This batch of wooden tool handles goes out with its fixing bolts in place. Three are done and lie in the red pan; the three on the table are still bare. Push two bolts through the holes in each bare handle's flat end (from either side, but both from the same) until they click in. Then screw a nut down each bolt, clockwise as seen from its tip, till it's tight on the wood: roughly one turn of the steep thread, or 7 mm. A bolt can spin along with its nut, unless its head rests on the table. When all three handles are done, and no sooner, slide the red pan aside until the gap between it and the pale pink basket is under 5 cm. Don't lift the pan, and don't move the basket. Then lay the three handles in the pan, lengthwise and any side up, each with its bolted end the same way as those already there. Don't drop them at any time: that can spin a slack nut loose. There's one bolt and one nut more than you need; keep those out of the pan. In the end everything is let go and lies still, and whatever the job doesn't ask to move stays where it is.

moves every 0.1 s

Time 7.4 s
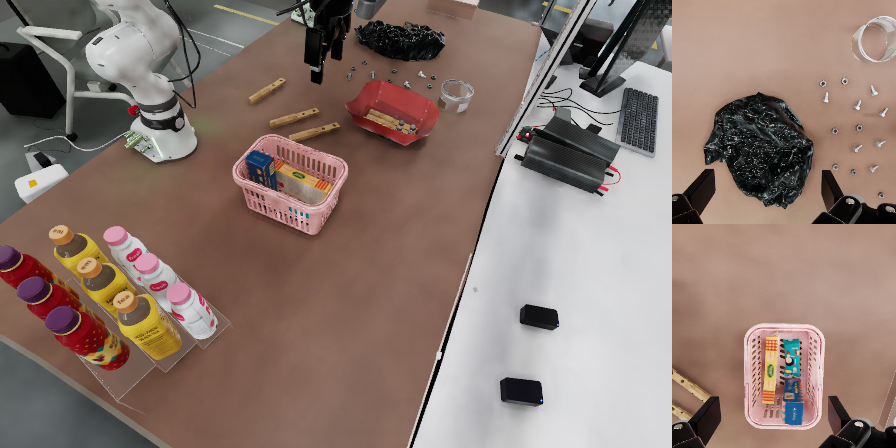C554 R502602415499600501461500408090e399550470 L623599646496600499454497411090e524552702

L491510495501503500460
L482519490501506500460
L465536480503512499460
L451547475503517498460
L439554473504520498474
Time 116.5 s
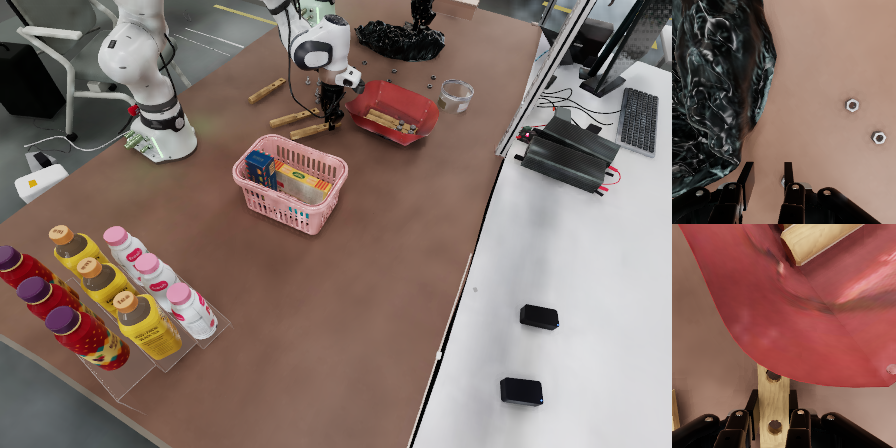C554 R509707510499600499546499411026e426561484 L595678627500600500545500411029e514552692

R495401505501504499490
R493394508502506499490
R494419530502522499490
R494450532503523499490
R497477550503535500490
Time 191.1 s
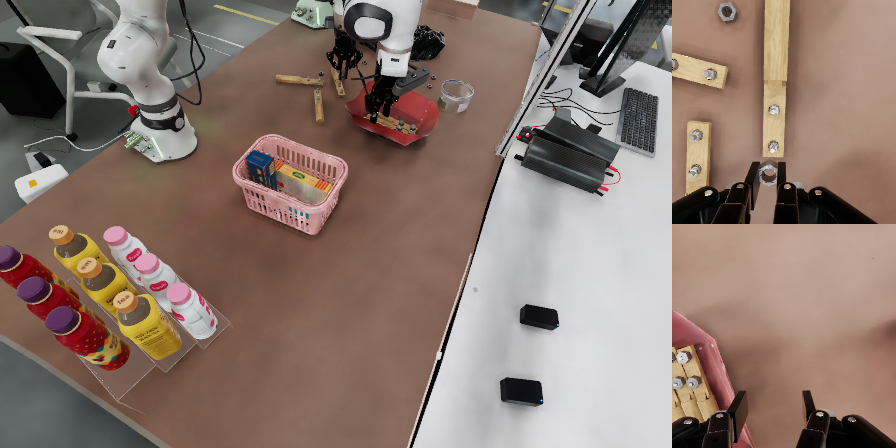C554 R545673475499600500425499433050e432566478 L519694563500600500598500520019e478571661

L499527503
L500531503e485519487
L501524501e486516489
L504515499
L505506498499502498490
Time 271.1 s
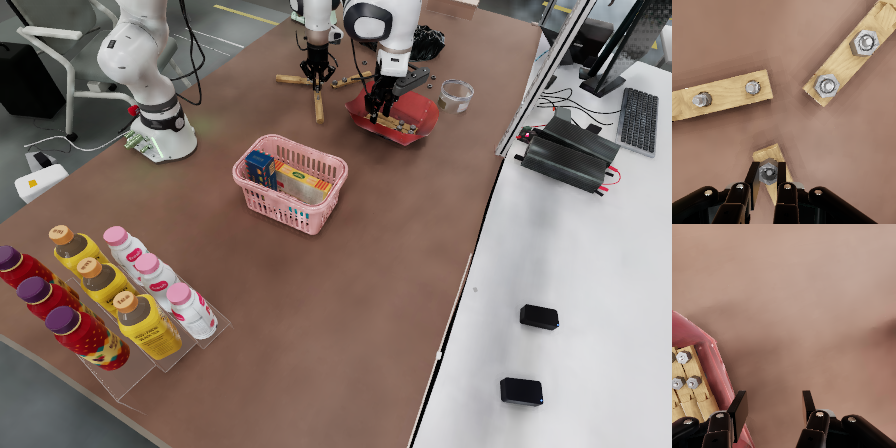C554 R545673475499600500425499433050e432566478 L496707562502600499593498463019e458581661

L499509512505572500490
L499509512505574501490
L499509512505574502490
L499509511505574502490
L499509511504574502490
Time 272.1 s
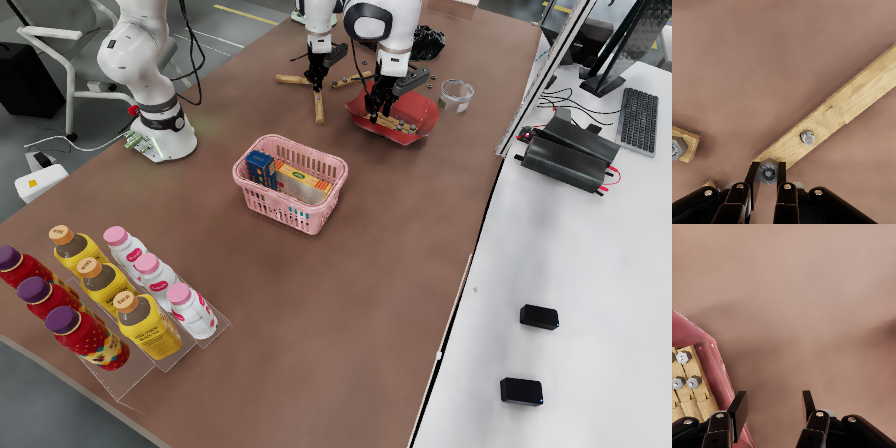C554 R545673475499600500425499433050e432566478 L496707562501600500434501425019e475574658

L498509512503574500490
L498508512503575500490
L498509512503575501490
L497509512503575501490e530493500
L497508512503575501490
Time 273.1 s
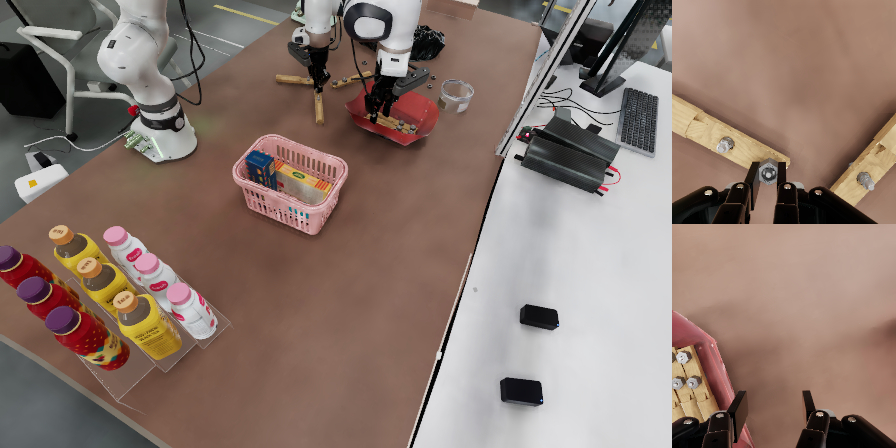C554 R545673475499600500425499433050e432566478 L497708562501600500453500588019e491571657

L496508513502575501490
L496508513502575500490
L496508513503574500490e529498502
L496508513503574500490e530499502
L496508514503574501490
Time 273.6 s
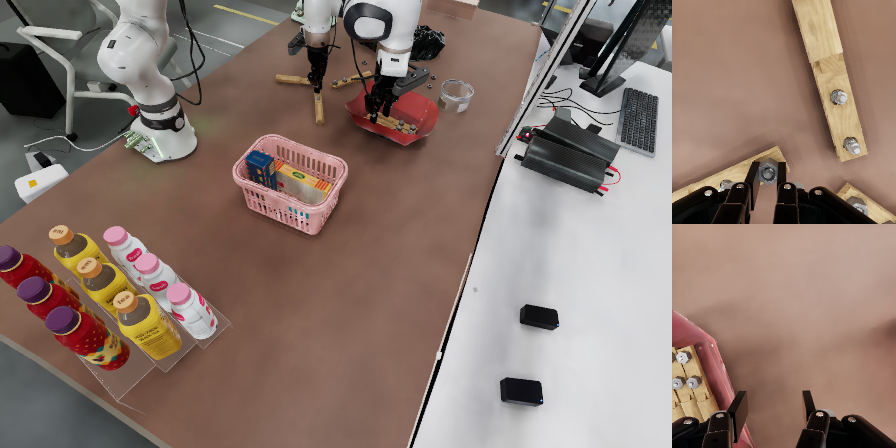C554 R545673475499600500425499433050e432566478 L496708562502600500545499589019e499570658

L496507514503575501490
L497507513503575501490
L497507511503575501490
L498507510503563500490
L499507509503552500490e533507500
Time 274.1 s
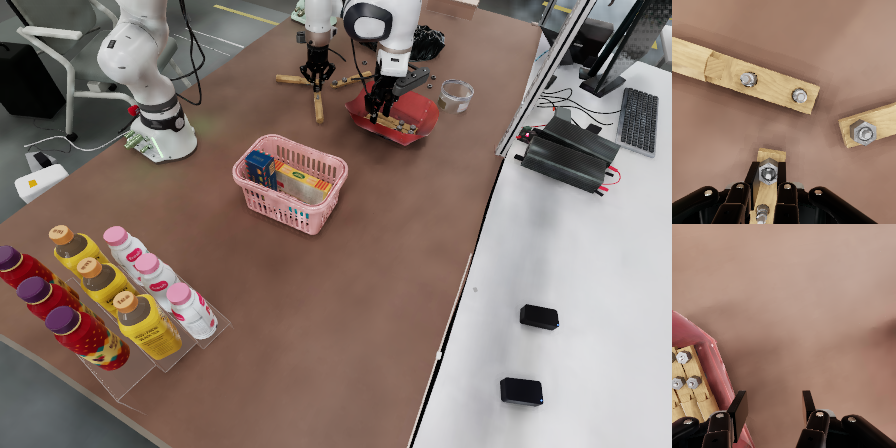C554 R545673475499600500425499433050e432566478 L496708563501600500598499519019e508571658

L499507508503544500490e555515501
L500507508503541500490
L501507507503527502490
L502507503502515503490
L502507500502507503490
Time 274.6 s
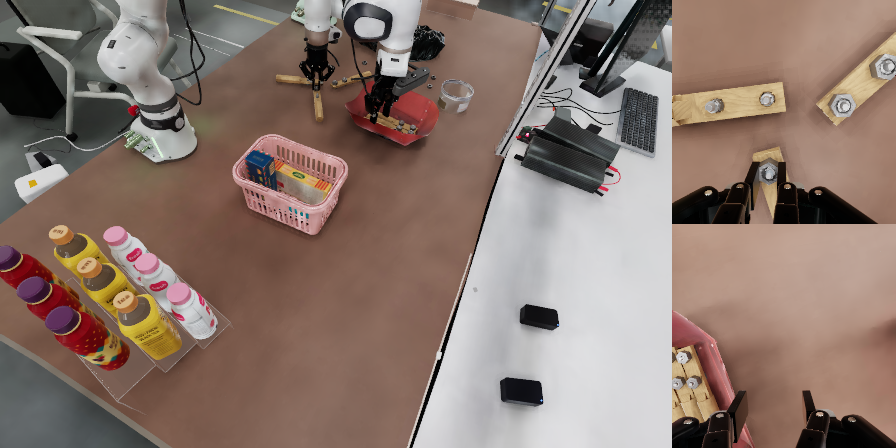C554 R545673475499600500425499433050e432566478 L495708565501600500598499481019e524575660

L502507500502504500490e515512496
L502507500502503499490
L502507500502502499490
L502507500
L502507500
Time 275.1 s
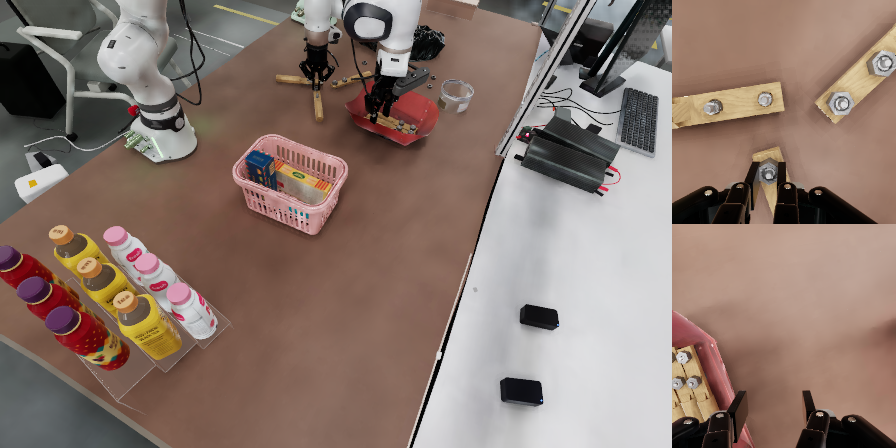C554 R545673475499600500425499433050e432566478 L495708565501600500598499479019e525575660

L502507500
L502507500
L502507500
L502507500
L502507500
L501502501501500501525
L500498502500498502525
L500498502500498502525
L500497501500498501516e517506504
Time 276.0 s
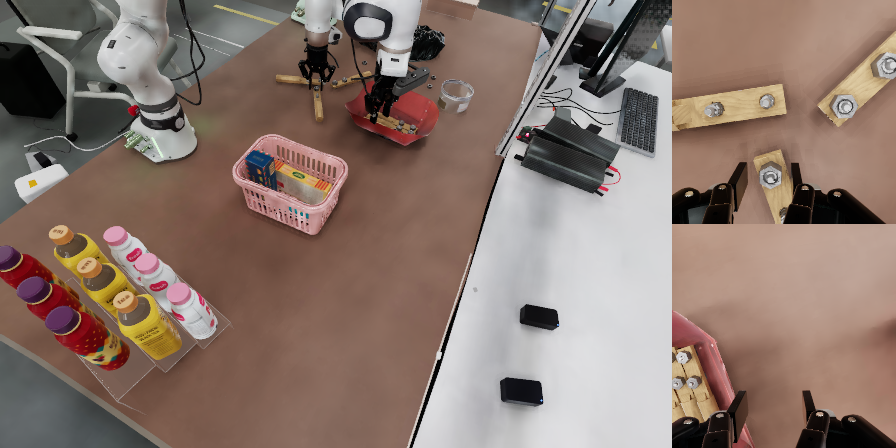C554 R545673475499600500425499433050e432566478 L494709566500600501598500479042e526576660

L501482499499494500500e517500510
L502467499499490499500
L505468499499469498500
L508473500500450497500
L509480502501435497500e488484509
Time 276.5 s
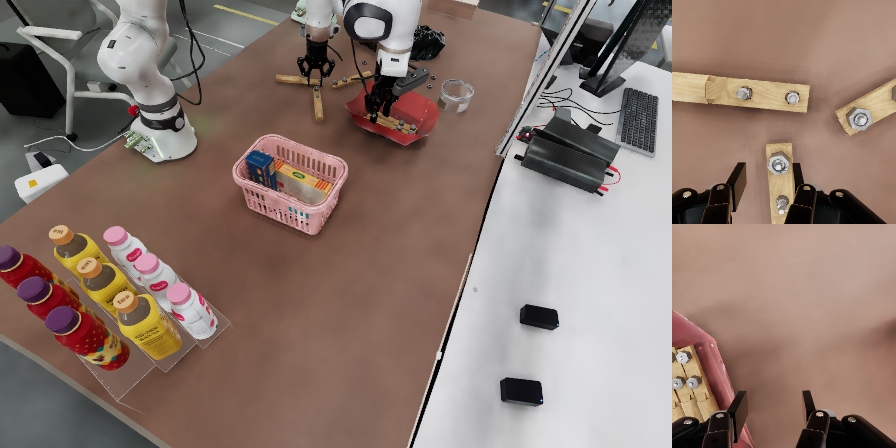C554 R545673475499600500425499433050e432566478 L493704565497600500599503512044e528576662

L507484503501430497500e482483508
L508486503501427496500
L508487503501426496500
L507486502501426496500
L507485501500426496500
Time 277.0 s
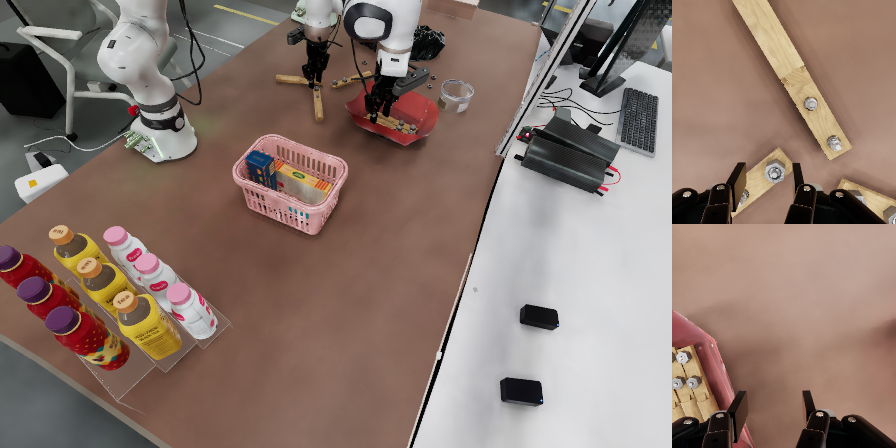C554 R545673475499600500425499433050e432566478 L493704565496600502549500587044e523573661

L507484501500426495500
L508485501500426496500
L507485501499426496500
L506485501499426496500
L506486502499426497500
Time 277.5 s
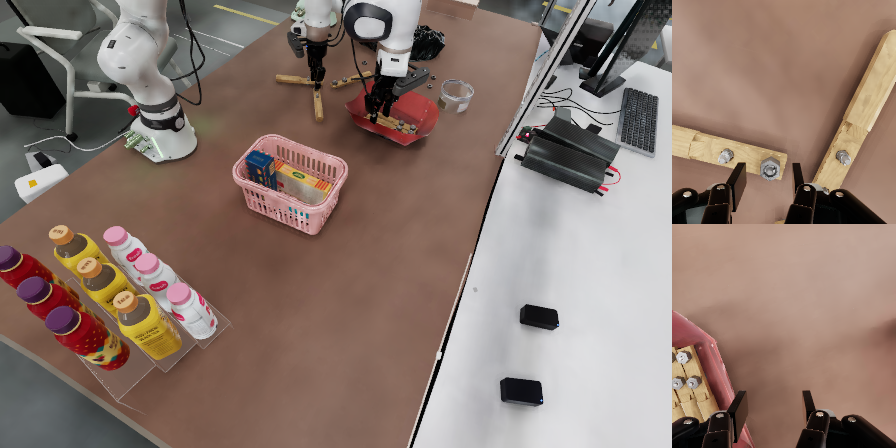C554 R545673475499600500425499433050e432566478 L494704565498600501457498590044e515571661

L505486502499426497500
L505488502499430497500
L504489503500434497500
L503498503499452498500
L503506502499469498500
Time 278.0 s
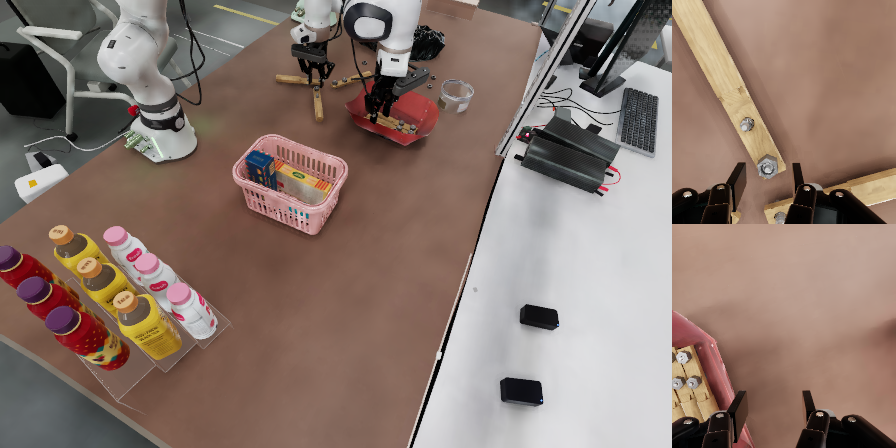C554 R545673475499600500425499433050e432566478 L494705565499600501405499532044e510569660

L503508502499484499500
L502509502499492499500
L501505500499495500500
L500502498499497500500
L500498497499497499500
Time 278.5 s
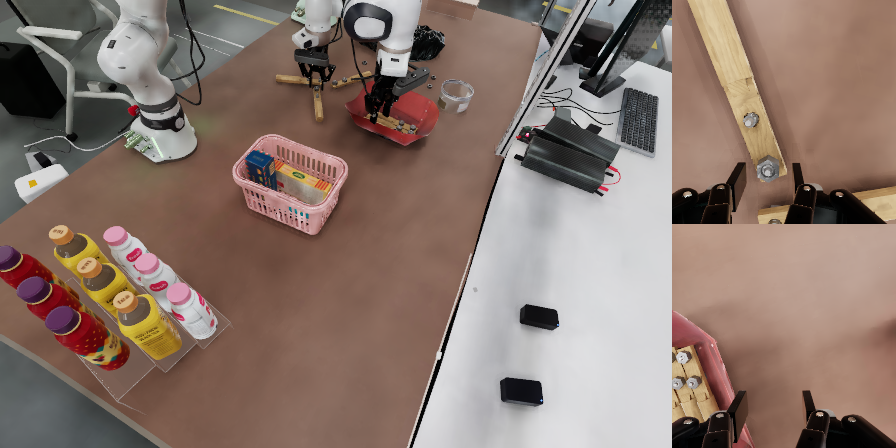C554 R545673475499600500425499433050e432566478 L495708566499600501403499524044e509570659

L500496497
L500495497
L500495497
L500495497
L501495497
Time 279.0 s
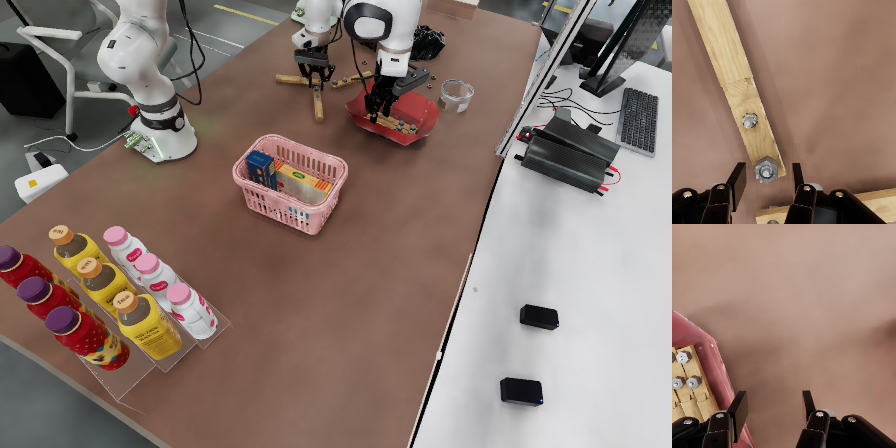C554 R545673475499600500425499433050e432566478 L495709566499600501403499522044e509570659

L501495497
L502495498
L502495498
L502495498
L502495498
L502497498499500499460
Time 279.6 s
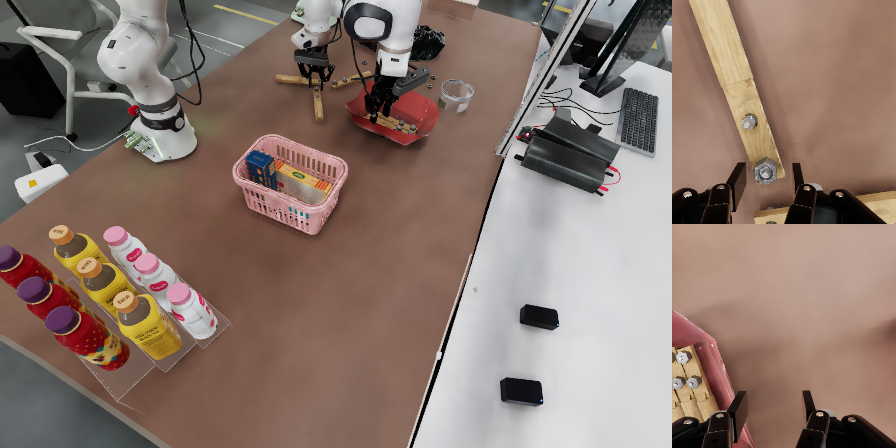C554 R545673475499600500425499433050e432566478 L495708566499600501402499521043e509570659

L502498498499500499460
L502499499500500499460
L502499500500500499474
L502501503500500499481
L501504506501500498481
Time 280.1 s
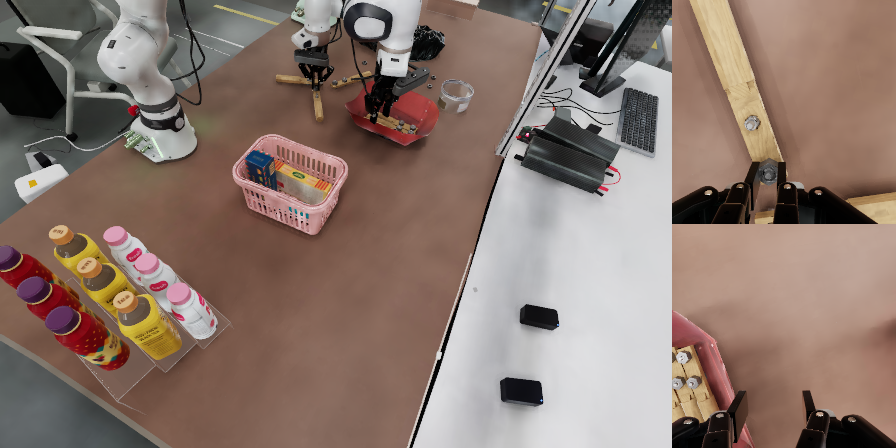C554 R545673475499600500425499433050e432566478 L495708566499600500402499521019e509570659

L501507508501500498481
L501509510502501498490
L501509510502521498490
L501510510502542498490
L501510510502559499490
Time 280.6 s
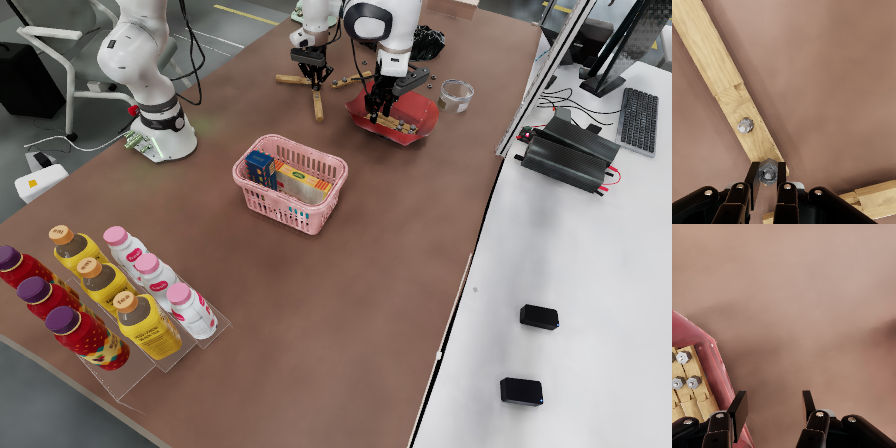C554 R545673475499600500425499433050e432566478 L495708566502600500409502542019e509570659

L501510510503566501490
L501510509504568502490
L501510508504569502490
L501510508504570501490
L501510508504571501490
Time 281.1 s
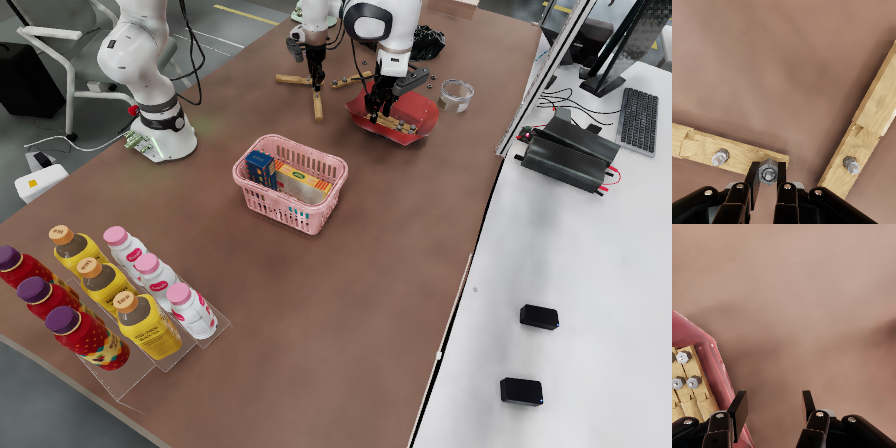C554 R545673475499600500425499433050e432566478 L495709565502600499472502596019e514571659

L501509509504550501490
L501509509504530501490
L501509509504514501490
L501509509504508501490
L501509509504506501490
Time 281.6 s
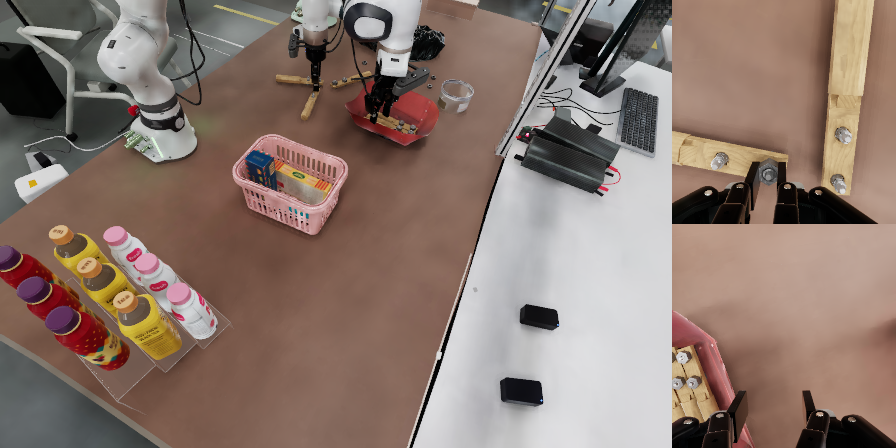C554 R545673475499600500425499433050e432566478 L495709565502600499502501600019e517572660

L501509509504505501490
L501509509504505501490
L502509509504504501490
L502509509504504501490
L502509509504504501490
L502509509504504501490
L502509508504504501490
L501509508504504501490
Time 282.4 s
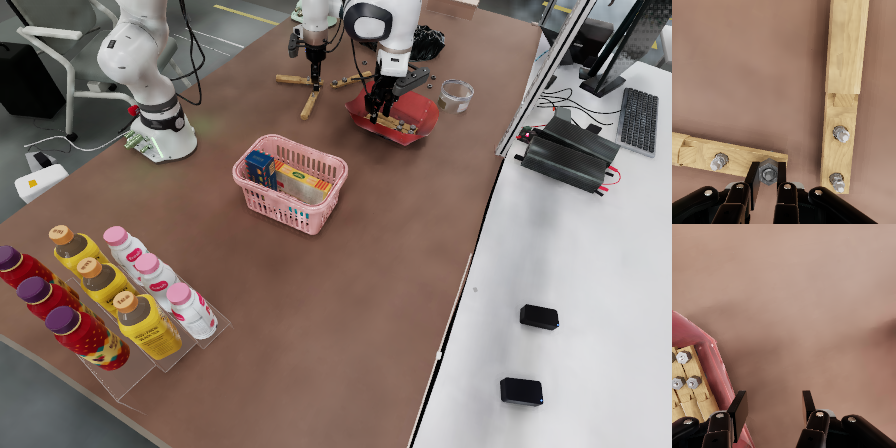C554 R545673475499600500425499433050e432566478 L495709566502600499504501600019e517572660

L501509507503503501490
L501509506503503501490
L501509506503503500490
L501509506503503500490
L501509506503502500490
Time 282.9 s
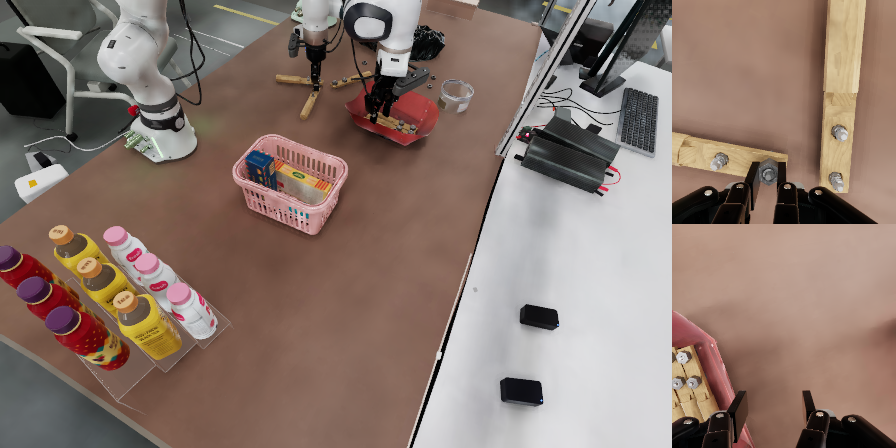C554 R545673475499600500425499433050e432566478 L495709566502600499505500600019e517572660

L501509506503502501490
L501509506503502501490
L501509506503502501490
L501509506503502501490
L501509506503502501490
L501509506503502501490
L501509506503502500490
L501509506503502500490
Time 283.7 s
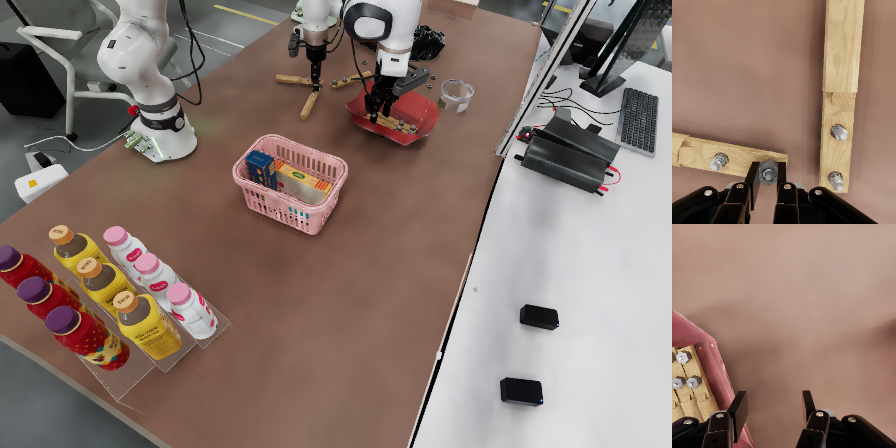C554 R545673475499600500425499433050e432566478 L495709566502600500505500600019e518572660

L501509506503502500490
L500503504501501501517
L500498501500500502517
L500498501500500502517
L499497501500500502509
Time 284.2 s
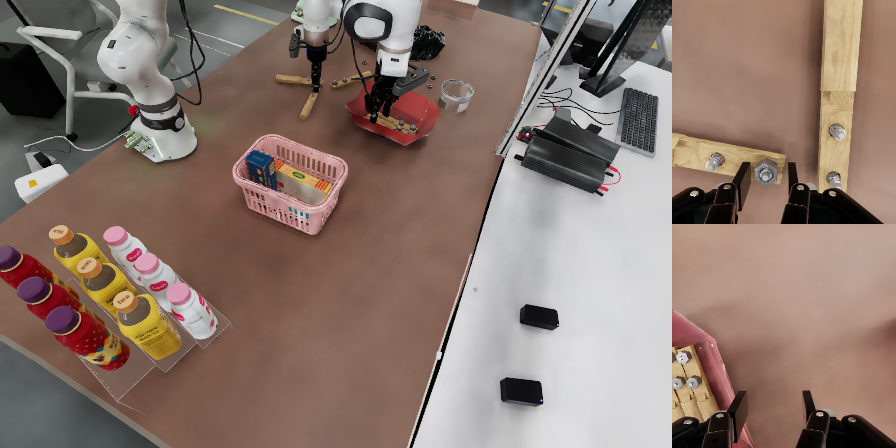C554 R545673475499600500425499433050e432566478 L495710567501600501505499600036e519572660

L499482500
L499467499
L518457510499486501500
L538450520499472500500
L560453533499457499500
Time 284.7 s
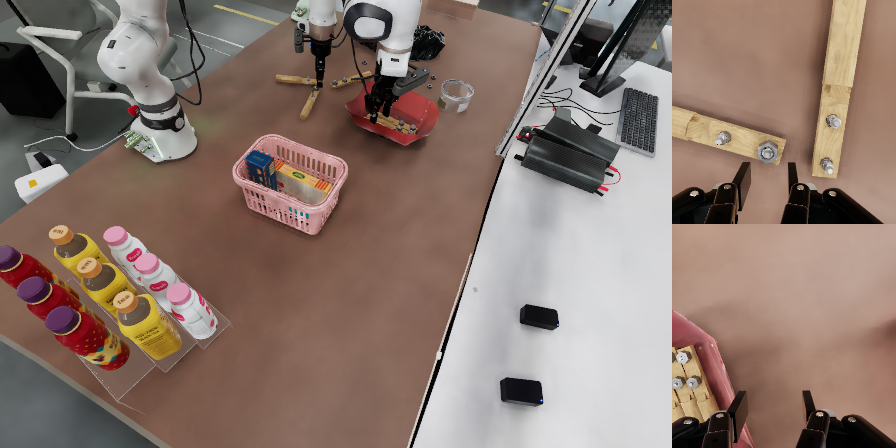C554 R545673475499600500425499433050e432566478 L500703568498600501490499599036e520569664

L571459545500448498500
L575466552500443497500
L576470553500441497500
L574471551499441497500
L572471548498441497500
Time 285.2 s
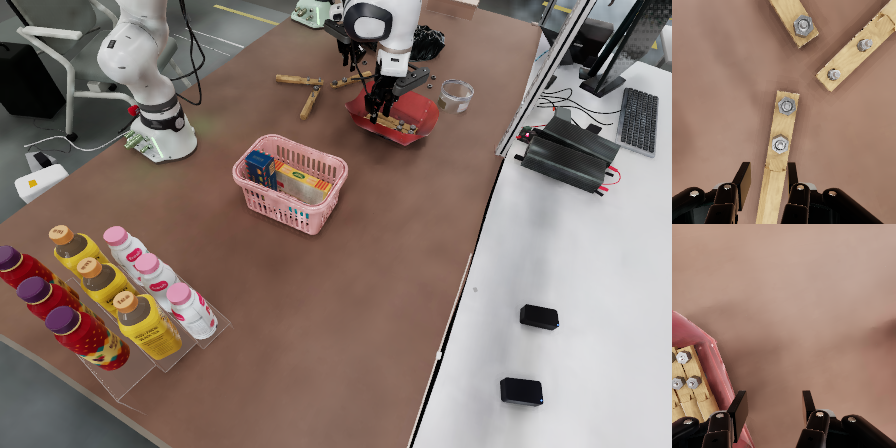C554 R545673475499600500425499433050e432566478 L529695585498600503428496569036e519559678

L571470545497441497500
L571470544497440497500
L571471543497440497500
L571471543497440497500
L570473543498441497500
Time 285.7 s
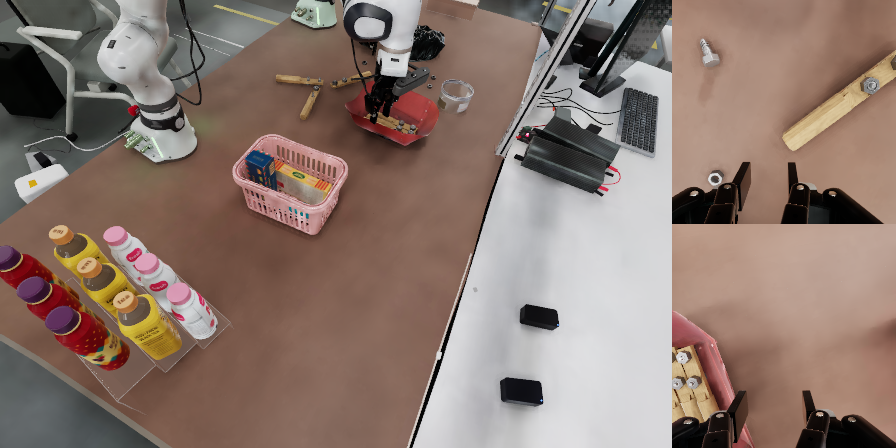C554 R545673475499600500425499433050e432566478 L557689601498600502400498502036e518554688

L569475543498441497500
L556492536498450498500
L543509528498459499500
L523524514498473499500
L510536502497484499500
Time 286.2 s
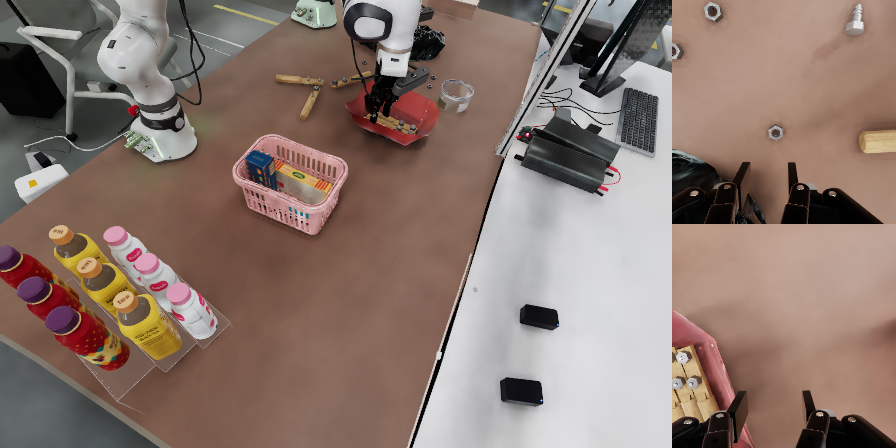C554 R545673475499600500425499433050e432566478 L576691615499600503413500451036e522554691

L503536494497492499500
L502532492497496498500
L505519492498497497500
L506509493498498497500
L507499493498498496500
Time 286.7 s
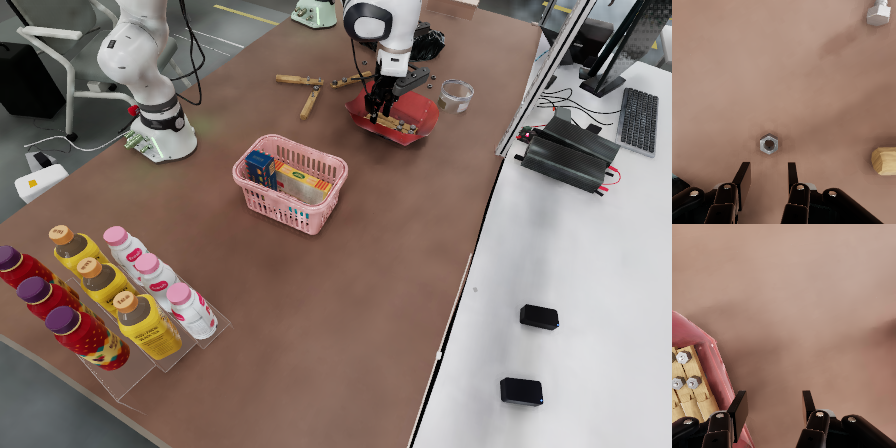C554 R545673475499600500425499433050e432566478 L575703615496600502415498448036e528558687

L508494493498498496500
L508492493498498496500
L508492493498498496500
L508492493498498496500
L508492493498498496500
L508492493498498496500
L508492493498498496500
L506492494498498497500
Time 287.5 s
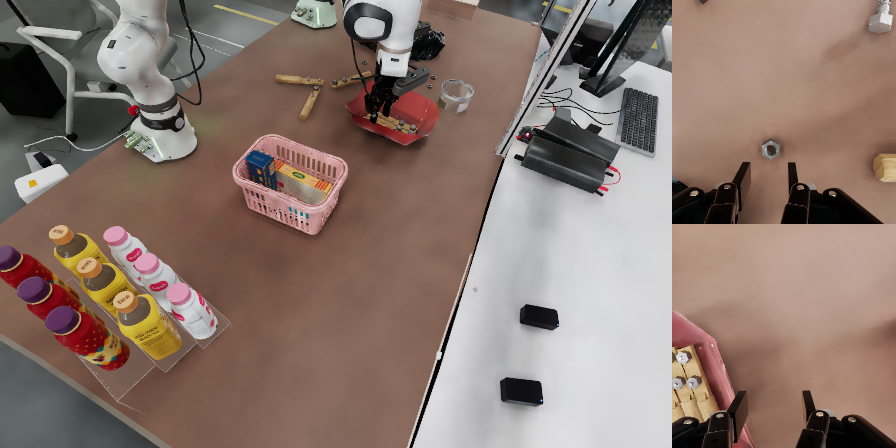C554 R545673475499600500425499433050e432566478 L576703614498600501415499447036e528559686

L504493496
L502494499
L501495500
L501495501
L501495501
L501495501
L501495501
L501495501
L501495501
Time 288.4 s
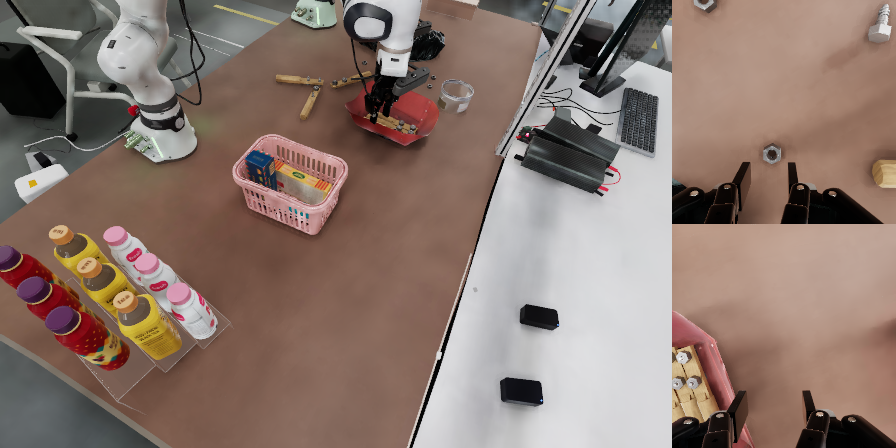C554 R545673475499600500425499433050e432566478 L577702613499600500416499446036e528558686

L500496501
L499498501
L498499502
L497501502
L497501503
L498501503
L498501503
L498501503
L498501503
L497510503501500500508
